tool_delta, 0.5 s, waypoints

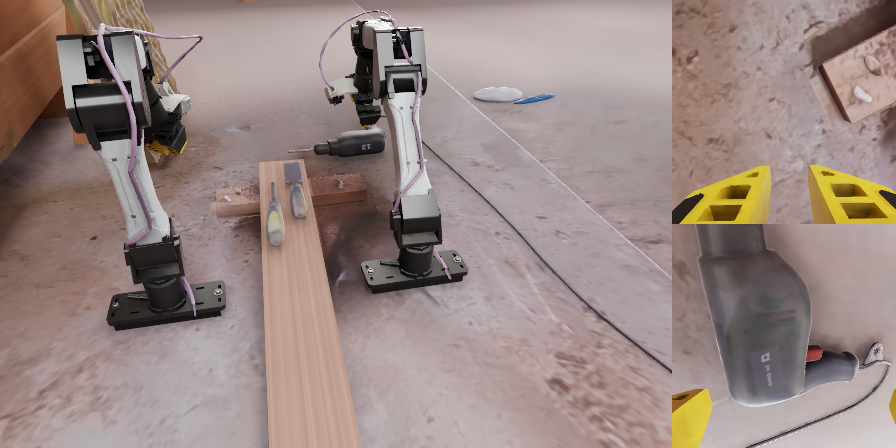R 63 502 1240, -10 93 37, -25 -38 89, 94. L -355 465 929, 9 93 34, 97 -1 -24, 20. Camera 632, 0 58 82, 100 0 0

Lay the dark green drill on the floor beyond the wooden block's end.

R498437409519496528501 L500500500500500500501
